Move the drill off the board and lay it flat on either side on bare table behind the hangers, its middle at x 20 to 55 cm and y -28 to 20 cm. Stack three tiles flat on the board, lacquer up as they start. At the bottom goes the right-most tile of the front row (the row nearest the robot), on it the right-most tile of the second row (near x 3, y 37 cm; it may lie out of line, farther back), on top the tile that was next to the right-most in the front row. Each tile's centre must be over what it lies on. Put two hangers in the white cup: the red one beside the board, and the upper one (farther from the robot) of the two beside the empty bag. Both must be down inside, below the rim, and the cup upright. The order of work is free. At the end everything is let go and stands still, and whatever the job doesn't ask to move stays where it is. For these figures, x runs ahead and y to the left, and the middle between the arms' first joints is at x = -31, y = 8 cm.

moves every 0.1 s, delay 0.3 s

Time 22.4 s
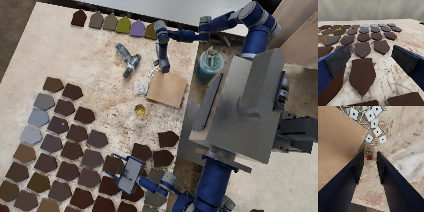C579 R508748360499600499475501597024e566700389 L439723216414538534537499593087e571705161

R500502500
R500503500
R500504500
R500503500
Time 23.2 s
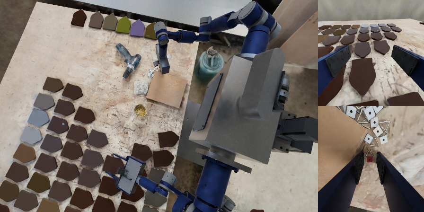C579 R508750360499600499476501597024e567700389 L439723216414538534537499593087e571705161

R500499500
R500498500
hold
R500500500500500500484
R500500500500500500484
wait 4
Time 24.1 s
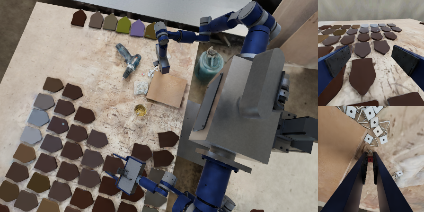C579 R508750360499600499476501597010e566700389 L439723216414538534537499593087e571705161

R500491500
R500481500
R500472500
R500466500
R499470500
R499475500
R500487500
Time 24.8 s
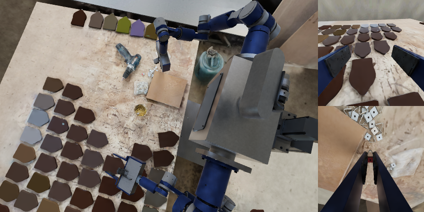C579 R509739361500600500476500597010e563697390 L439723216414538534537499593087e571705161

R499497500
hold
hold
R499500498500499500500e499500499
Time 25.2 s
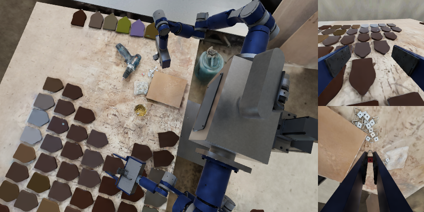C579 R508733362499600500476500597010e559694390 L439723216414538534537499593087e571705161

R495501492499495500500e496499496
R490501485498490501500e493498493
R485501478497486501500e489497490
R481502472496482501500e485495486
R479501466496479502500e483494484
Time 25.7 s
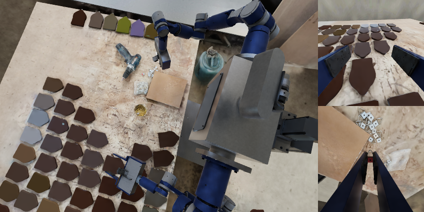C579 R506733358500600498468502595010e557694388 L439723216414538534537499593087e571705161

R478501460496476502500e481492481
R477501457497473503500e479490479
R477500454497471504500e479488477
R478500452498470504500e479486475
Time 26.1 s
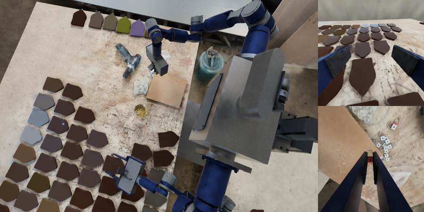C579 R497734343499600492439506579010e551691381 L439723216414538534537499593087e571705161

R479500452499469504500e479484474
R481500453500469505500e480483474
R483499455501470506500e482483474
R484500457502470506500e484482474
